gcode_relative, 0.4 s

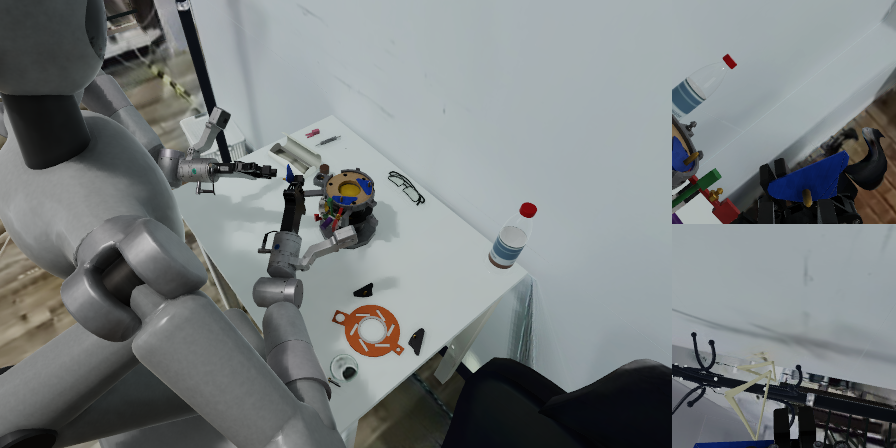R 362 -13 225, 70 68 22, 27 3 -96, 5. L 323 53 231, 62 -77 18, -53 -24 81, 23. Camera 21 -565 878, 39 49 -78, 78 -63 0

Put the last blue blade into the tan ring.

T1 G91 G1 X0.0 Y0.0 Z0.0 A0.0 B0.0 C0.0 S0.0
T2 G91 G1 X-5.1 Y-13.5 Z-1.7 A-2.8 B2.4 C1.4 S22.5
